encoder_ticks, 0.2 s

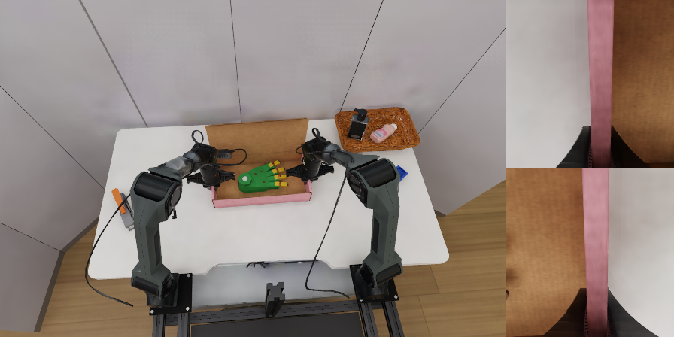R joints 21 119 -73 -5 48 25, 350 -173 40, 0 -2 -100, 3 -100 2, 8. L joints -22 120 -72 0 49 -24, 339 167 46, -3 1 -100, 3 -100 -1, 8. Camera -147 23 1051, 48 0 -88, -4 -100 -2
2284,3398,1218,1991,2596,2334,8,1798,3411,1229,2048,2608,1771,8

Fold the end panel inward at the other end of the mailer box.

2293,3404,1210,2002,2596,2334,0,1802,3415,1222,2052,2606,1770,0
